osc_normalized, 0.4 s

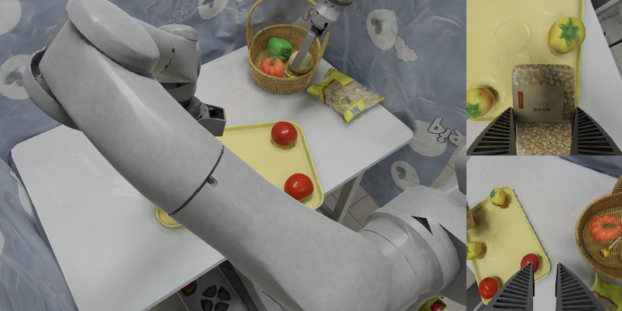R 549 -231 213, 8 35 -93, 54 -80 -26, 37. L 475 175 118, 4 8 -100, -89 46 0, 94. Camera -46 379 906, 50 -34 -80, -56 -83 0

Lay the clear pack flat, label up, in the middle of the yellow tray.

[0.000, 0.000, 0.000, 0.000, 0.000, 0.000, 0.37, -0.033, -0.248, 0.018, -0.002, 0.000, -0.458, -0.37]
